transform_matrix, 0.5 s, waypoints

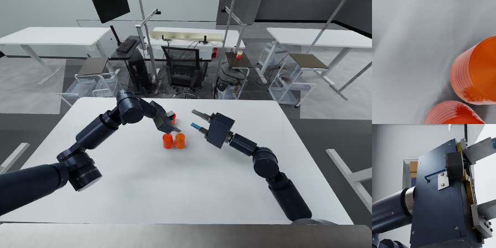R 524 -39 242, 57 82 1, 1 0 -100, 83. L 579 58 129, 27 -50 -83, -88 -47 0, 86. Base. Head 0 52. Camera 153 0 675, 62 0 -79, 0 -100 1
right matrix: 0.819 0.008 0.574 0.524 -0.574 0.003 0.819 -0.039 0.005 -1.000 0.008 0.242; gripper: 0.083
left matrix: 0.391 -0.882 0.265 0.579 -0.728 -0.472 -0.497 0.058 0.563 0.001 -0.826 0.129; gripper: 0.086
base: 0.000 0.000 0.000
head: 0.000 0.907

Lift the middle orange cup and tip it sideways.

right matrix: 0.819 0.010 0.573 0.524 -0.573 0.005 0.819 -0.039 0.005 -1.000 0.010 0.242; gripper: 0.081
left matrix: 0.733 -0.466 0.495 0.670 -0.386 -0.885 -0.260 0.109 0.559 -0.001 -0.829 0.112
head: 0.000 0.905
